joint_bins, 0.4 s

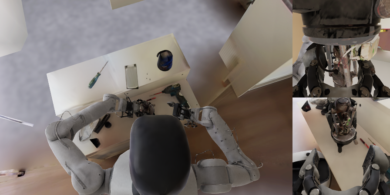R joints -88 -38 80 -118 -37 -46 29, 340 -104 164, 25 91 -34, 97 -26 0, 94. L joints 17 -47 7 -88 -135 39 -17, 369 -6 126, -9 -93 -34, 99 -11 2, 63. Camera 70 16 1243, 32 -1 -95, -4 -100 -1

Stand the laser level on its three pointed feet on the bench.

128 128 128 128 128 128 128 197 127 128 129 127 127 128 129 198
